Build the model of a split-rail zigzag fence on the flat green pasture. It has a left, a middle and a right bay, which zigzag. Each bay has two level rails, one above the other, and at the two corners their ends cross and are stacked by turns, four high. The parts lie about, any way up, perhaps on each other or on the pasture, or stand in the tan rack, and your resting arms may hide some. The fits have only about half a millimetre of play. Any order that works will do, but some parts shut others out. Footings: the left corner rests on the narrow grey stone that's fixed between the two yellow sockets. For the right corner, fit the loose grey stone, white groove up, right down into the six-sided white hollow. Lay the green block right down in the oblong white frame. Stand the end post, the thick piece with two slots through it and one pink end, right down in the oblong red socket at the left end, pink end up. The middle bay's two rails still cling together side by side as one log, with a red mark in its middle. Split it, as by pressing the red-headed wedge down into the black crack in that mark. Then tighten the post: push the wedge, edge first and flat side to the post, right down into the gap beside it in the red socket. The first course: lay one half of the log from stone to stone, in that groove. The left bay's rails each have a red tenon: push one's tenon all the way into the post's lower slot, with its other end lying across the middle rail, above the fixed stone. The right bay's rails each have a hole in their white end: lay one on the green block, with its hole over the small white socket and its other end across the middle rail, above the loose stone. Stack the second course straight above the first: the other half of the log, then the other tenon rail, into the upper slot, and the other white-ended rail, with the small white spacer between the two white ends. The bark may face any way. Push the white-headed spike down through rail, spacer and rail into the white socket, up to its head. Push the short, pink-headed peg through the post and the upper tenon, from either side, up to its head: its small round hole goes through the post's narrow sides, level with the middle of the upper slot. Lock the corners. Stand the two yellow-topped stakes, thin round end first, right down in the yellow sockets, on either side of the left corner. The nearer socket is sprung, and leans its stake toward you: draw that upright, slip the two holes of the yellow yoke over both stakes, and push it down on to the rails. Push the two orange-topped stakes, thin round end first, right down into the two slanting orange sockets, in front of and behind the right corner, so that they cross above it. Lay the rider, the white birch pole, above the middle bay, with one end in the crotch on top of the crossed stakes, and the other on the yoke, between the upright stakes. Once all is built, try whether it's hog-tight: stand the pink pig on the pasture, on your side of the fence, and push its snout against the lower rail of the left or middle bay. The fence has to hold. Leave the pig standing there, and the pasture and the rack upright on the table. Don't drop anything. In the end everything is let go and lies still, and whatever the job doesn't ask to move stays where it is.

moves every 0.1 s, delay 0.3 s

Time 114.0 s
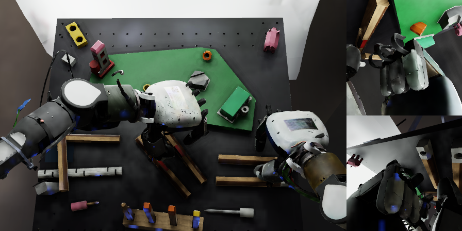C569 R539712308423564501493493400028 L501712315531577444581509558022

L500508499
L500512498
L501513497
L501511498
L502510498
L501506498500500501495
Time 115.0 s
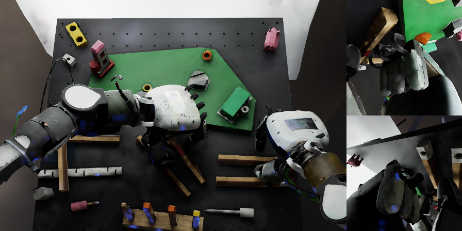C569 R539712308423564501493493400028 L501716314533575443580509559022

L500505498500501501494
L499504498500501501495
L499504497500501501495
L499503498500500501495
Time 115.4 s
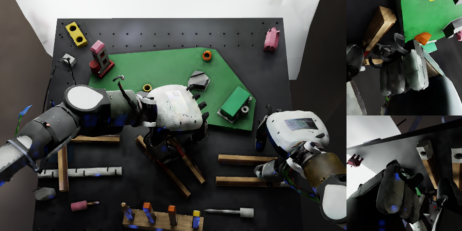C569 R539712308423564501493493400028 L502717315533576444580509559016

L499503499500500501495
L499503500500500501495
L499503499500500501495
L499496499500500500507
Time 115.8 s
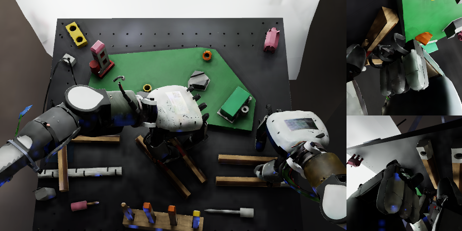C569 R539712308423564501493493400028 L502717314532576443581509558011

L499489499
L499483500
L500478500
L500481503
L502485505
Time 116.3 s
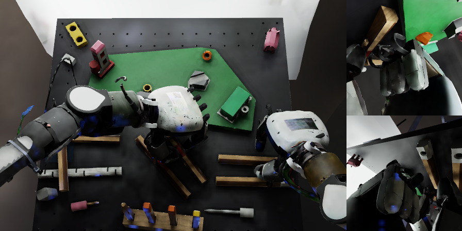C569 R539712308423564501493493400028 L502717314531577444580510559011

L502490503
L502492502
L502491503
L501492503
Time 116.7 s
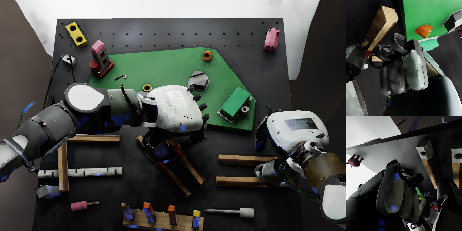C569 R539712308423564501493493400028 L501714313529577443581511557011

L501493503
L500496502
L500498501
hold
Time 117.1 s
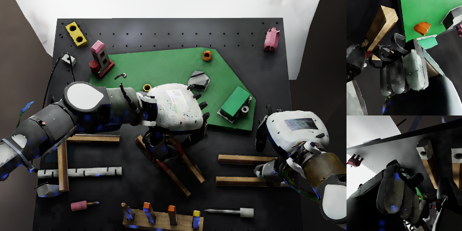C569 R539712308423564501493493400028 L501713314530577444581511558011

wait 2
L499495505501492500490
L499490510501483499494
L497488515502479499494
L495489517502479500494
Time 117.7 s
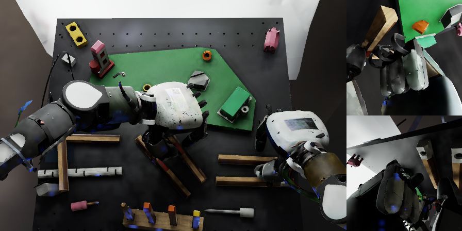C569 R539712308423564501493493400028 L501712314532576444580510559011

L495491518501480500494
L496492520502480500494
L496494520502482500494
L497495519502484500494
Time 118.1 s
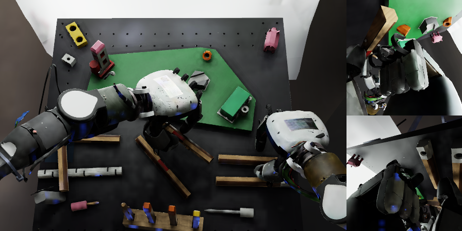C569 R539712308423564501493493400028 L501708320547576455561509579011

L497496519501482500494
L498496520499480500494
L499497521499480500494
L500498521500480500494
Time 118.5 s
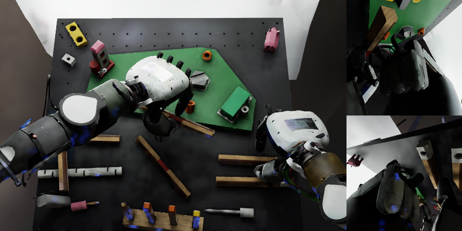C569 R539712308423564501493493400028 L499706328558576470539506592011

L502500520500480500494
L501501519500482500494
L502502512500488500494
L502502510500490501494
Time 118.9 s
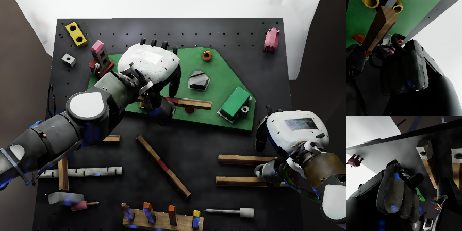C569 R539712308423564501493493400028 L497704336564576487511507599011

L502503509500489501494
L502503509500489501494
L502503506500492501494
L503503505500492500494
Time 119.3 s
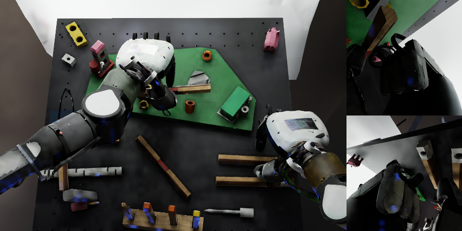C569 R539712308423564501493493400028 L497705342565576499492507599011

L502504505499491501494
L502505506499490501494
L503505506499490501494
L503504503500495501494
